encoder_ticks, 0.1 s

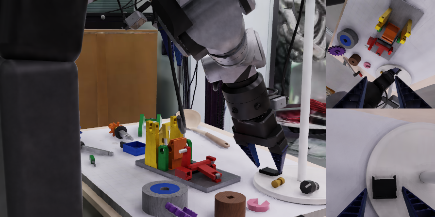R joints -37 -27 51 -77 -19 52 -49, 442 -117 33, 50 12 -86, 26 -97 2, 58. L joints -50 49 -39 -118 78 87 -108, 296 60 264, -9 -32 -94, 75 59 -28, 46. Camera -261 -909 385, 47 86 -21, 88 -48 0
1630,1738,2632,1174,1833,2645,1495,58,1484,2609,1600,705,2936,3041,823,46

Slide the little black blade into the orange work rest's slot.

1625,1743,2633,1191,1829,2636,1491,58,1484,2609,1600,705,2936,3041,823,47
